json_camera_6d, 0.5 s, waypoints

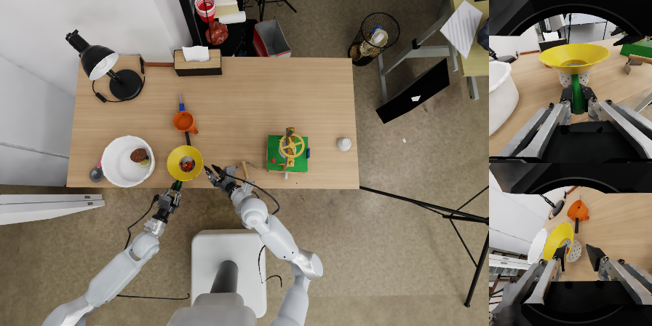R -148 17 1006, -64 -54 55, 71 -14 69, 39. L -286 79 1055, 34 -84 42, 93 35 -5, 16. Camera 1127, 0 -13 -99
{"right": {"position": [-0.148, 0.017, 1.006], "rotation": [0.296, -0.831, -0.471, 0.711, -0.137, 0.689], "gripper": 0.039}, "left": {"position": [-0.286, 0.079, 1.055], "rotation": [0.107, -0.411, -0.905, 0.934, 0.354, -0.050], "gripper": 0.016}}

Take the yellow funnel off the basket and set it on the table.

{"right": {"position": [-0.163, 0.008, 1.005], "rotation": [0.289, -0.874, -0.392, 0.680, -0.101, 0.726], "gripper": 0.040}, "left": {"position": [-0.286, 0.079, 1.055], "rotation": [0.107, -0.412, -0.905, 0.934, 0.353, -0.050], "gripper": 0.000}}
